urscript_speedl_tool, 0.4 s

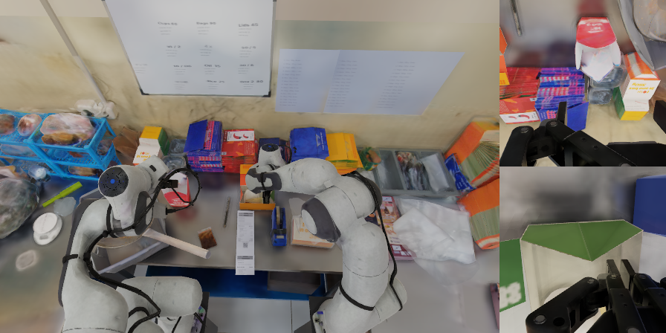R 70 1193 614, -1 98 -21, -4 -21 -98, 9. L -321 833 505, -1 86 51, -100 -3 3, 88. Camera 1230, 0 82 57, 100 1 0

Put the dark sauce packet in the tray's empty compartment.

speedl(in_tool([-0.020, 0.000, 0.001, 0.00, 0.00, 0.00]), a=5) # right
rq_move(227) # right
speedl(in_tool([0.000, 0.000, 0.000, 0.00, 0.00, 0.00]), a=5) # left
rq_move(0) # left
